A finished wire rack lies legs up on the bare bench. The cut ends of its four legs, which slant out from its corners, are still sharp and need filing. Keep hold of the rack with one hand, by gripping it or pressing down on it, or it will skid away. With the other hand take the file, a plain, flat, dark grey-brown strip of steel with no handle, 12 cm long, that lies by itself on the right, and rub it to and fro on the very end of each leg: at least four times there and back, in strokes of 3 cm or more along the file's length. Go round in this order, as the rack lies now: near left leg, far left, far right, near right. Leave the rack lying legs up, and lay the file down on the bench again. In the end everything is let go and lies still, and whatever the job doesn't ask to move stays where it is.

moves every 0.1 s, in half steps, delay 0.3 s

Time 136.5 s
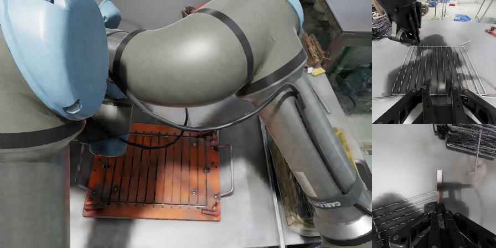C554 R429667436484596525497475597012 L457673407479575563595500531044

R479496500501500498490
R466496500
R464502495
R465500497501500498490
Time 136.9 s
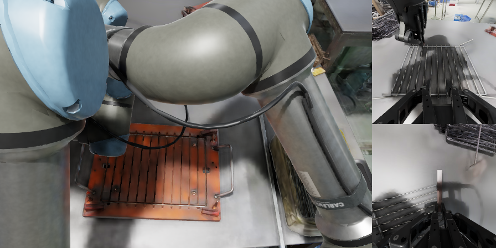C554 R431666436485596525497474597012 L457673407479575563595500531044

R463502497
R465500497
R470502498499500497490
R492500498
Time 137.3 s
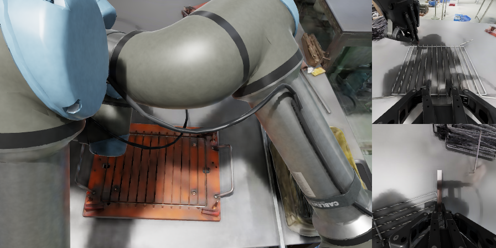C554 R425666436487596526496474596012 L457673407479575563595500531044

R513502500
R531502501
R534498504501502498490
R533496502
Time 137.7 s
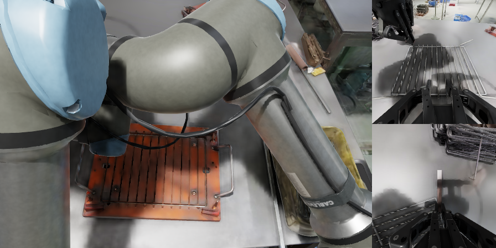C554 R423667435488596525496474597012 L457673407479575563595500531044

R531494501
R532494503
R526494502500500500490
R502496501
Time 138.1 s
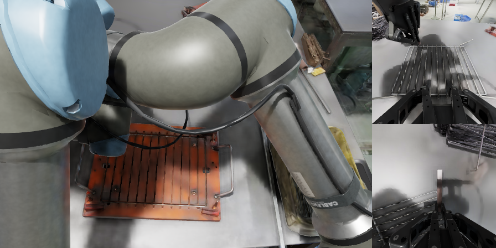C554 R429667436489596525497474597012 L457673407479575563595500531044

R480496499501500498490
R464496499
R465500497
R465502497499500497490
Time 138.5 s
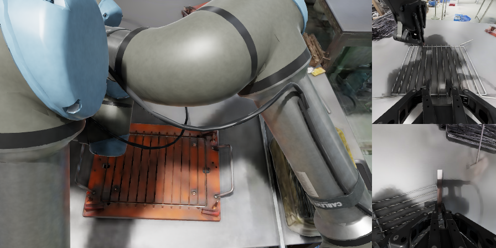C554 R431666436490596525497474597012 L457673407479575563595500531044

R465502497
R463502497
R467500498
R492500498501500498490
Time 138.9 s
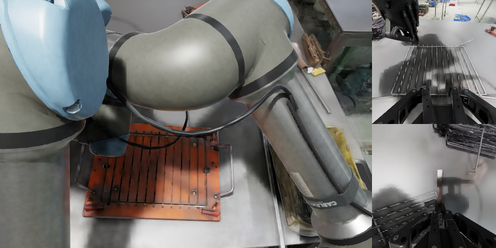C554 R425666436491596525497474597012 L457673407479575563595500531044

R515500501
R532502499499500497490
R532498503
R533496502501502498490
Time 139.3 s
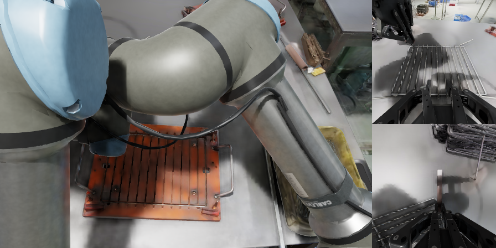C554 R423667435492596526497474597013 L457673407479575563595500531044

R530496502
R532496503
R528496503501500498490
R504494500
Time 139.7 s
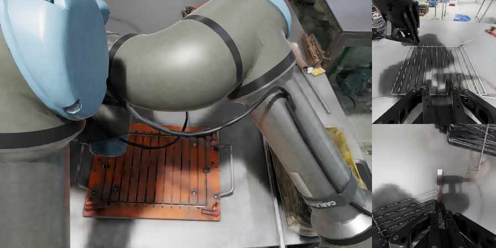C554 R429667436494596526497474597013 L457673407479575563595500531044

R480494499
R464496499
R463502497499500497490
R465502497
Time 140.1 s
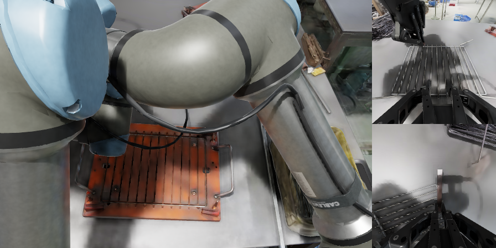C554 R431666436495596526497474596013 L457673407479575563595500531044

R465500497
R465502497
R467500498501500498490
R492502498
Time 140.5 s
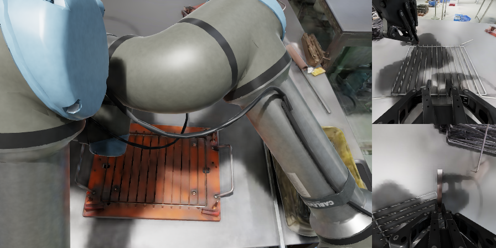C554 R425666436496597526497474597013 L457673407479575563595500531044

R516502499
R532502499499500497490
R532498503
R529496502
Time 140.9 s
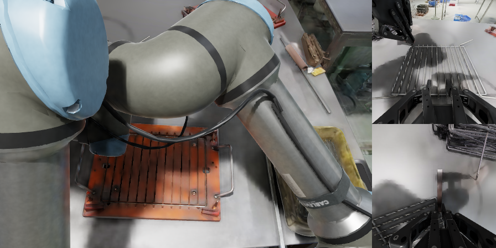C554 R423667435497597526497474596013 L457673407479575563595500531044

R526496502
R524494501
R521494502501500498490
R519494503
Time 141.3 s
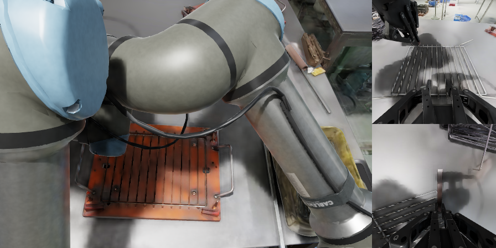C554 R428667436498597526497474597012 L457673407479575563595500531044

R514496503
R508484502
R502472501
R498462499
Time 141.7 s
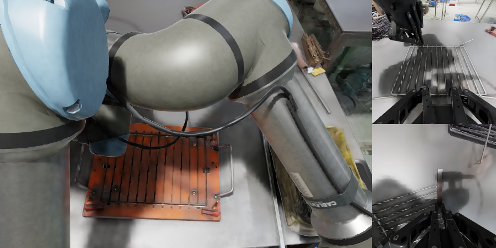C554 R432667436499597526496474597012 L457673407479575563595500531044

R497460501
R497464501
R497476501
R497488501
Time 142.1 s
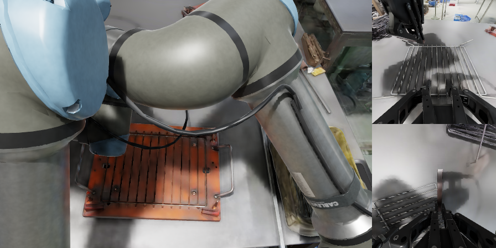C554 R433662436499597526496474597012 L457673407479575563595500531044

R497494501
R497494501
R497496501
R497496501
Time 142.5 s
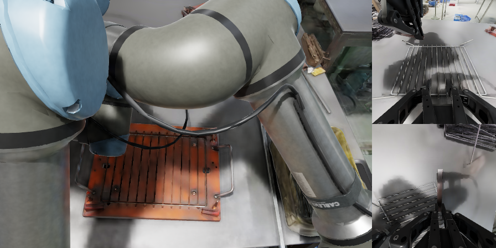C554 R433660436499597526496474597012 L457673407479575563595500531044

R497496501
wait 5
R516498508498500499490
R555500533494494495490
R613502569489488492490
R665504594482482491490
R705508601478480491490
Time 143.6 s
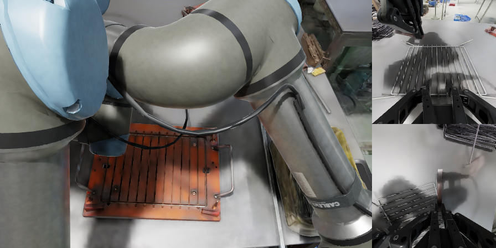C554 R435659438500597525495475597012 L457673407479575563595500531044

R725504596477478492490
R728504582477478497490
R707502562478480500490
R669502544481484501490
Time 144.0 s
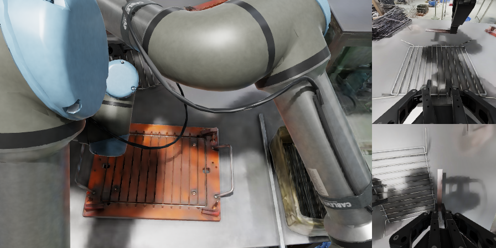C554 R470659455503599512482488598012 L457673407479575563595500531044

R609502526488490501490
R549504510496496500490
R511506501
R503506499
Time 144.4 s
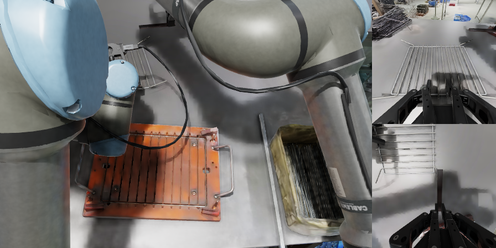C554 R502659465502600501471500596012 L457673407479575563595500531044

R500504500
R501504498
hold
hold
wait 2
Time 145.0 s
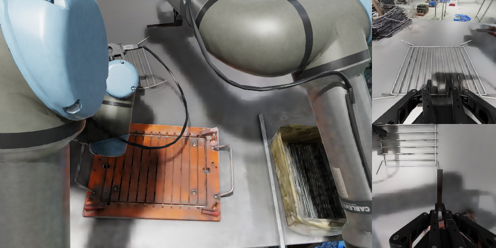C554 R504659465502600500471500596012 L457673407479575563595500531044

R497512501501500498490
R497524501503498495490
R496534500502498492490
R496534498502498492490
R498524499
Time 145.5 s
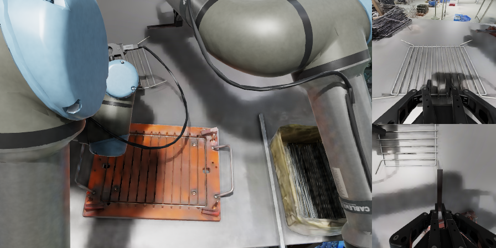C554 R503660465503600502471499596012 L457673407479575563595500531044

R498516499
R488510496
R477508492
R469506490
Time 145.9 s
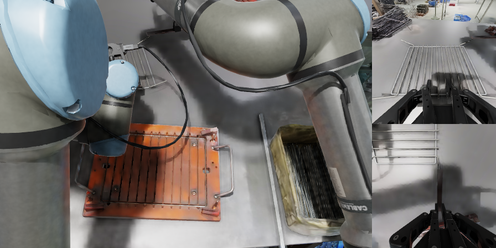C554 R503665465507600503470499595012 L457673407479575563595500531044

R467506489499500497490
R469504490
R467504489
R469504490
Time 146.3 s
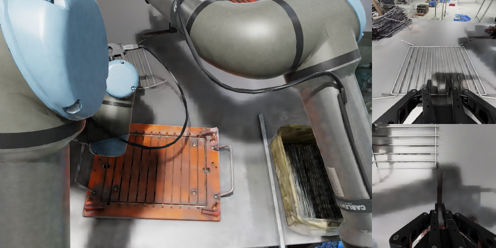C554 R498665464507600503470499595012 L457673407479575563595500531044

R472504490499500497490
R496504498
R518504505
R531504510501500498490
